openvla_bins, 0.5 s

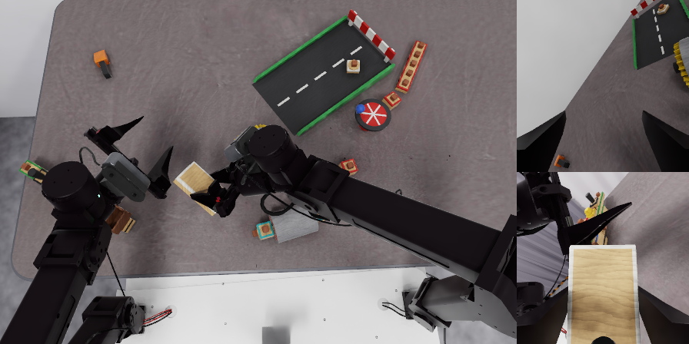R -101 29 623, -88 14 45, 33 -50 80, 63. L -196 -66 618, 42 -74 52, 57 67 49, 75. Camera 765, 0 -30 -95

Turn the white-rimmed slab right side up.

102 164 153 192 153 49 61 69 138 128 80 145 40 213
